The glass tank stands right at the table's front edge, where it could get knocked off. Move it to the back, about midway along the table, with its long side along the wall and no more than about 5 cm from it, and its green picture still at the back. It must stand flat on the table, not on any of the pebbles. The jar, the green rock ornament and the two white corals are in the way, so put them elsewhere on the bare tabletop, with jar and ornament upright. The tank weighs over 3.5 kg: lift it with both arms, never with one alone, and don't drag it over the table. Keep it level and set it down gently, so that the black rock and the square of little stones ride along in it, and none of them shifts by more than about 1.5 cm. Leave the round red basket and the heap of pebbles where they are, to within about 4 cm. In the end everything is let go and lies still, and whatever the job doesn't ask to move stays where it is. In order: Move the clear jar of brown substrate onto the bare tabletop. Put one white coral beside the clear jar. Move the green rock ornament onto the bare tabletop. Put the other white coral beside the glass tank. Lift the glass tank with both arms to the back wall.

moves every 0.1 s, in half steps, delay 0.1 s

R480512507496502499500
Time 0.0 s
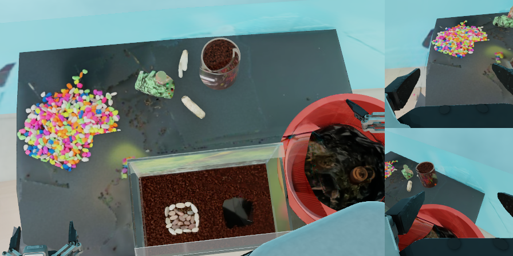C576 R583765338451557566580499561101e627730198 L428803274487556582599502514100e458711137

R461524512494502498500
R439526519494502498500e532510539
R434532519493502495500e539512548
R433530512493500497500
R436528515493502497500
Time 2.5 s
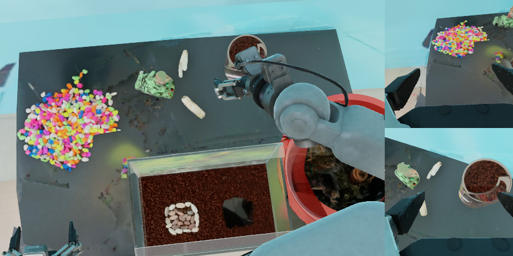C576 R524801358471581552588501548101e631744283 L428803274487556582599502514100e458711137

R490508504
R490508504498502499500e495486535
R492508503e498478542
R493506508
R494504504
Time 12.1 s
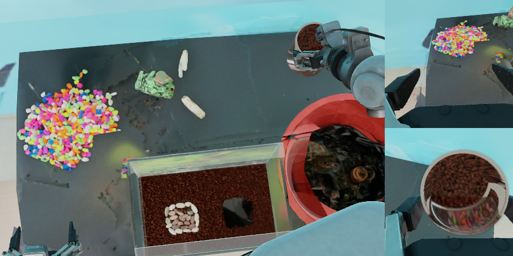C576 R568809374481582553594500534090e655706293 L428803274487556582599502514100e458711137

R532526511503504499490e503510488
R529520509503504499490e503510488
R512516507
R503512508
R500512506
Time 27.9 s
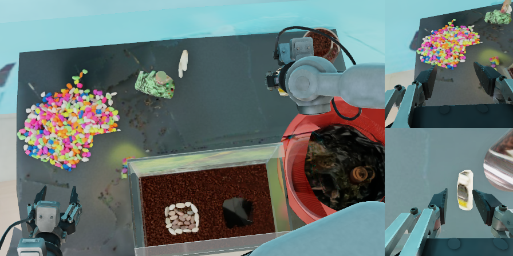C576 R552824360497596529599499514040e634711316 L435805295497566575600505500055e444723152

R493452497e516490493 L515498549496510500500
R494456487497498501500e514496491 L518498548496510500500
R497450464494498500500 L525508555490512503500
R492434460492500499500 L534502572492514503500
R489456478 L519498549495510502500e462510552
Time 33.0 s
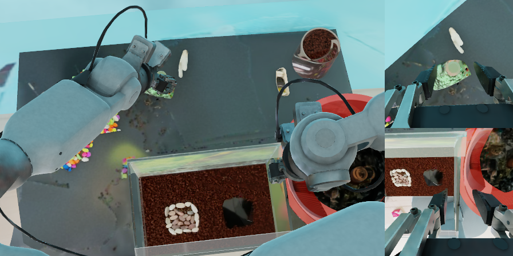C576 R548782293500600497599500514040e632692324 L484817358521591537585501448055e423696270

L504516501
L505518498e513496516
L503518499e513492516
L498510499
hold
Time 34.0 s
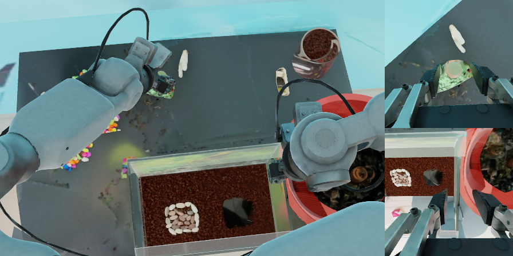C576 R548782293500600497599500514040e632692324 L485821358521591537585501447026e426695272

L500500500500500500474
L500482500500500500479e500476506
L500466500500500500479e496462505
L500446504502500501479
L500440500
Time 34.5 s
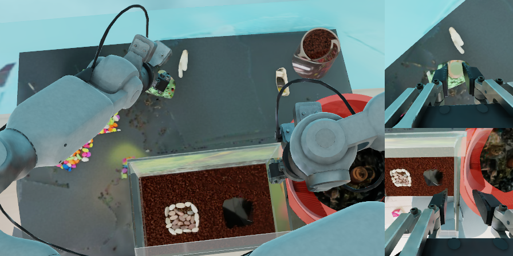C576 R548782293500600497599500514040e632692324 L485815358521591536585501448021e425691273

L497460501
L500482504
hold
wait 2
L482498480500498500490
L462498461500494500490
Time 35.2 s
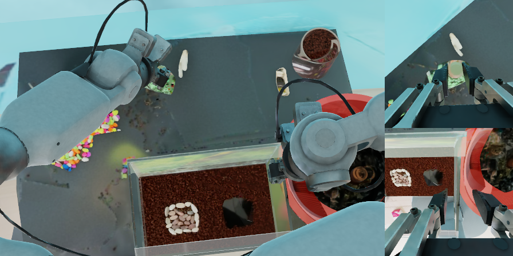C576 R548782293500600497599500514040e632692324 L484810357521590537586501448021e422687270

L449500450500492500490
L451500446500494500490
L451500444500494500490
L469500464
L470500462500496500490
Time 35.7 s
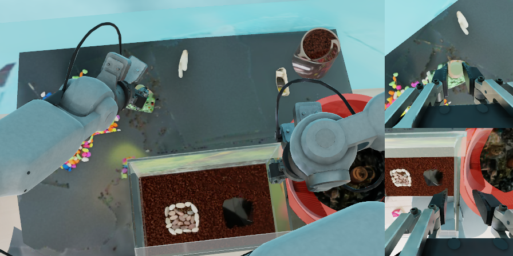C576 R548782293500600497599500514040e632692324 L472811345519591538589501454021e413684259

L462496455502496501490e474480462
L446500442500494500490e471480450
L467500459
L469500458500496500490
L466498450500494500490
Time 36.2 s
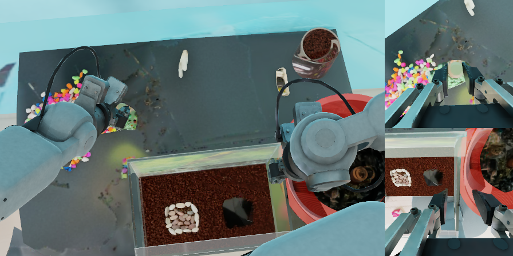C576 R548782293500600497599500514040e632692324 L463810335518590539590501457021e408681249

L452502438499492502490
L469500460
L471498458500496500490
L466496450501494498490
L457502435500492500490
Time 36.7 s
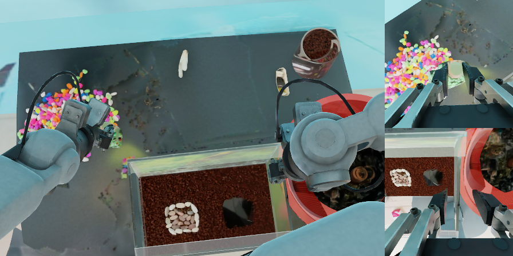C576 R548782293500600497599500514040e632692324 L453810322515590540593501463021e403679237

L473502455
L477500456500494500490e490504444
L471496450501492498490e488504428
L465502432499490497490
L478502452
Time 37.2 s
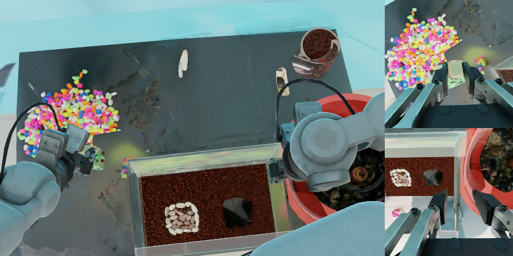C576 R548782293500600497599500514040e632692324 L444810309512590541595501469021e400679221

L481500451500496500490
L475496445502494501490
L468502429498490499490
L480500453498494499490
L481500456500496500490
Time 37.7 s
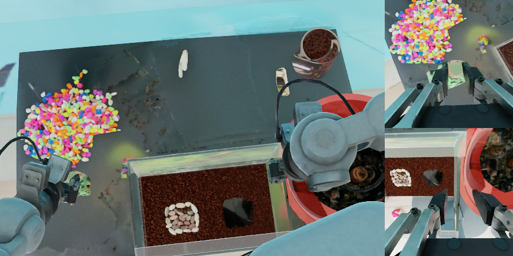C576 R548782293500600497599500514040e632692324 L437810296510591541597501474021e400678205

L477500444500494500490e511504425
L471506428498492499490e515504413
L484502453
L488516470501496498490
L491528473
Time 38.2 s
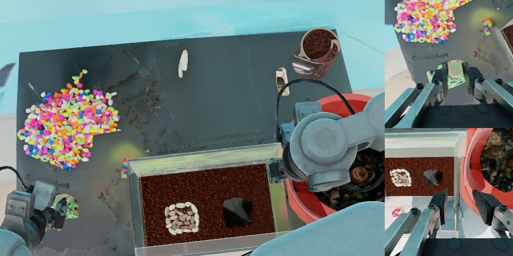C576 R548782293500600497599500514040e632692324 L432810285508590543598501478021e402678192

L486536464498496499490
L490528472
L493524484
L497522492
L500520496
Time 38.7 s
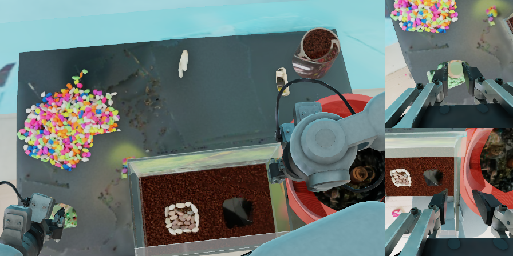C576 R548782293500600497599500514040e632692324 L430817280508590542598501480021e402679192

L500518496
L500518496
L501518496
L501518496
L501512496
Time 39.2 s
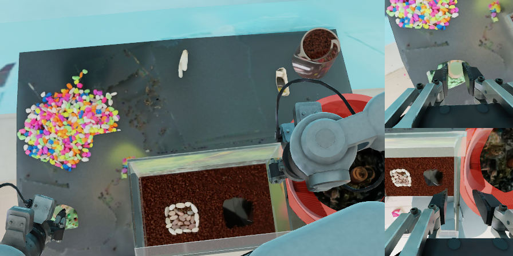C576 R548782293500600497599500514040e632692324 L430820280508590542598501480021e401680196

L499506497
L499504497
L499504497
L499504497
L499504497
L500504496
L500504496
L500504496
L500504496
L500504496
L500504496
L500504496
L500502496499500502525
L500502496499500502525
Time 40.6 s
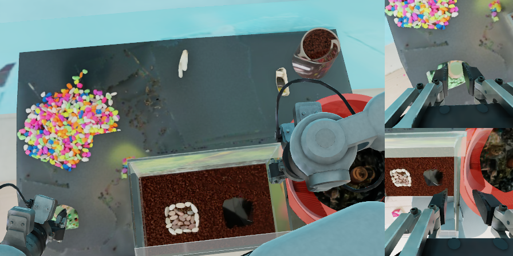C576 R548782293500600497599500514040e632692324 L430821280508590543598501480023e401680196

L500478496498500499521
L503452497498500499506
L513446531
L531454558502498501500
L530464559
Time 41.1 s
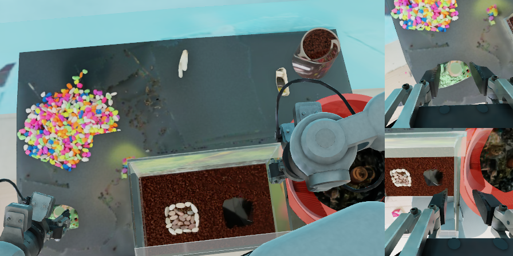C576 R548782293500600497599500514040e632692324 L432813283506591541598501482044e401679195

L535482559
L532498565498500499500
L536504571
L524502548e497518546
L525504545e499522540
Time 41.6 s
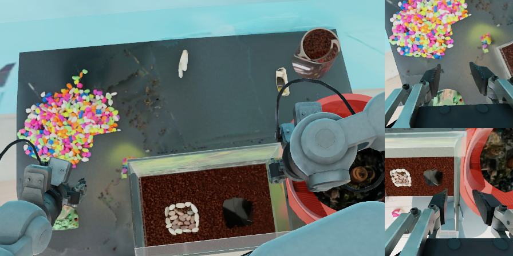C576 R548782293500600497599500514040e632692324 L439811298507591540598501482044e400681210

L531506553
L537504569500500500500
L525504546
L527504545
L534506550497498501500
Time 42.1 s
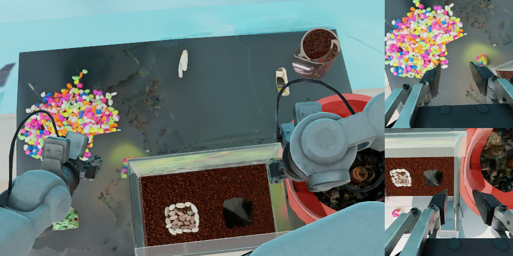C576 R548782293500600497599500514040e632692324 L446813310506592540599501483044e401685223

L545504565
L531502547
L531504542
L537506547497498501500
L550504559
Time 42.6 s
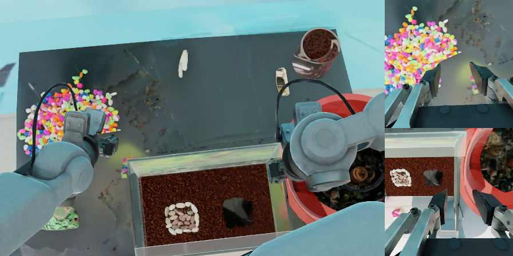C576 R548782293500600497599500514040e632692324 L455814323505592538599501485044e404689237

L535502542
L535504537
L542508545497500501500
L556504555
L538502541
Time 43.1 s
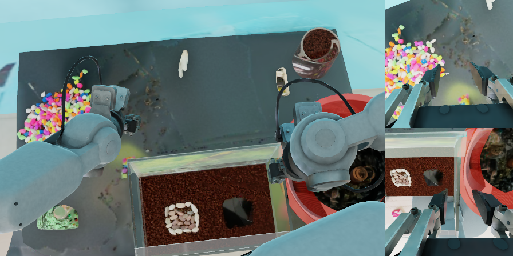C576 R548782293500600497599500514040e632692324 L466815335505593538599501484044e410693251

L535506537498498499500
L541510544
L555506556
L536504538
L535508537
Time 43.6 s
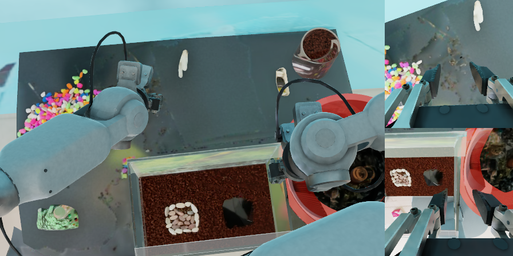C576 R548782293500600497599500514040e632692324 L477817346505593537599501485044e419697263

L538514545497498501500e544510552
L551514555e554510560
L531508542
L525512540
L529518542497498501500
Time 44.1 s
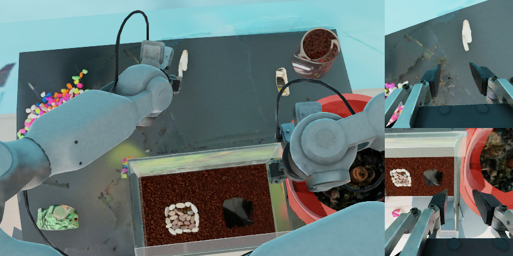C576 R548782293500600497599500514040e632692324 L485820356504593536599501486044e428700273

L537514543
L526512536
L516510524
L515508517
L513508516
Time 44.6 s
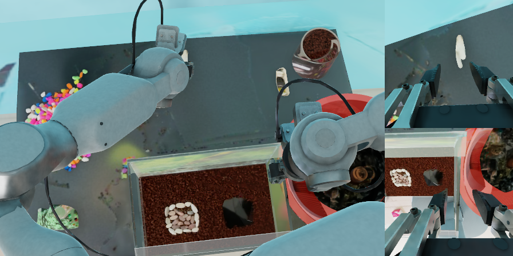C576 R548782293500600497599500514040e632692324 L491823364503593535599502487044e437703279

L516506515e521496517
L511506511e519496516
L507504514
L506504513500498500500
L509504510
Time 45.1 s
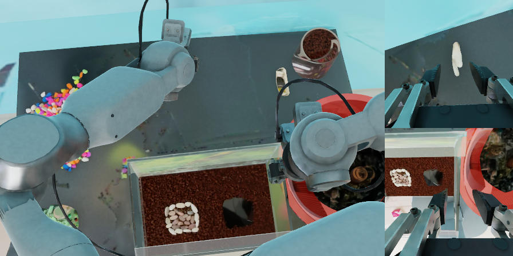C576 R548782293500600497599500514040e632692324 L494824368503593535599501487044e441703282

L509504506
L505502504
hold
L503500497
L505500498
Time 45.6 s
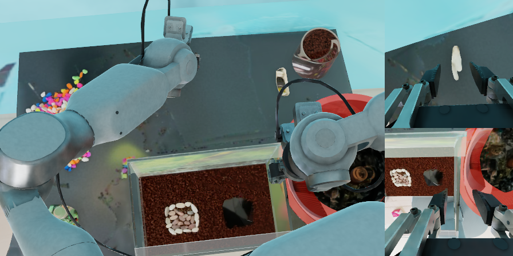C576 R548782293500600497599500514040e632692324 L495825369503594535599501488044e443705283

L505500498
L503500497
L503500497
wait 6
L501516503
L501528507
L503532508
L500520506
L500516504
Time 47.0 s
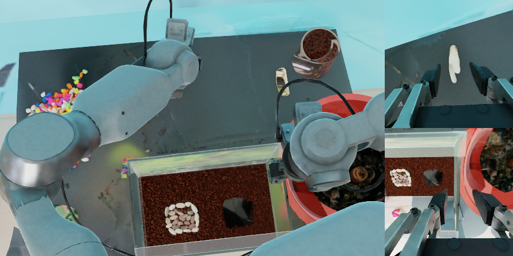C576 R548782293500600497599500514040e632692324 L496830369504594535599501488044e445707283

L500514506
L502516505
L502516505
L502516505
L502516505
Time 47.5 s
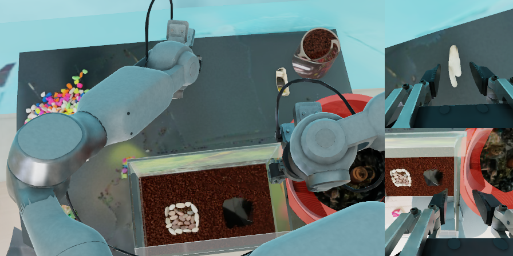C576 R548782293500600497599500514040e632692324 L496833370504594535599501488044e447709284

L500512504
L499506502
hold
hold
hold
L501500503500502500460
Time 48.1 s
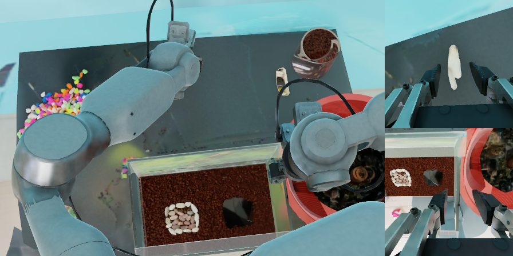C576 R548782293500600497599500514040e632692324 L496835371504594535599501488044e449710284

L501500503500500500460
L499498502499500502467
L499498502499500502482
L499480502500500500482
L499464502500500500482
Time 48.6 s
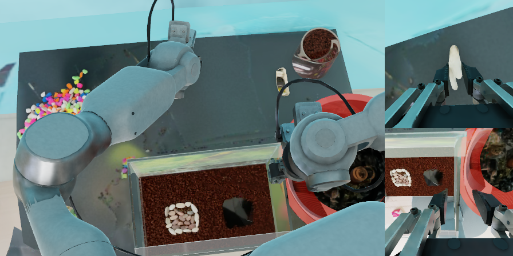C576 R548782293500600497599500514040e632692324 L496834370503594534599501487018e448709284

L499446504
L500436504
L500458504
L500482504
hold
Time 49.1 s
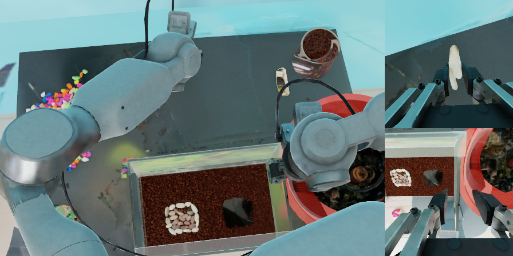C576 R548782293500600497599500514040e632692324 L497824371504594535599501487018e445704284

hold
L496498500
L496498500
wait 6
L480496486
L460492471
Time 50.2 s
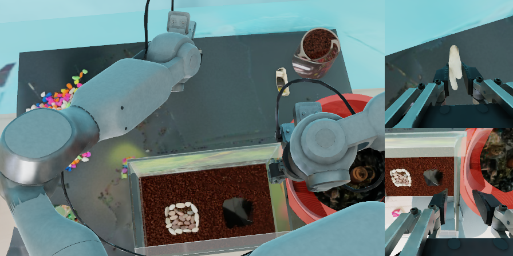C576 R548782293500600497599500514040e632692324 L495824370504594534599501487019e442703283

L441492464
L443490460500504500490
L444490456
L468494472
L471494471
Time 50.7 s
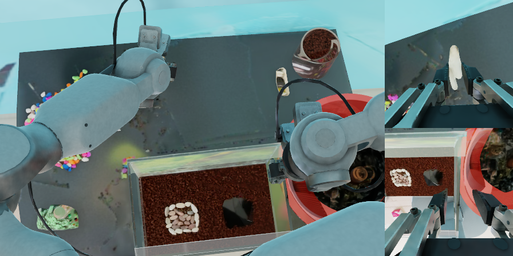C576 R548782293500600497599500514040e632692324 L481822361503594534599501487019e430699275

L462492461
L439492452
L466496467
L473496465500504500490
L466494456e469470470
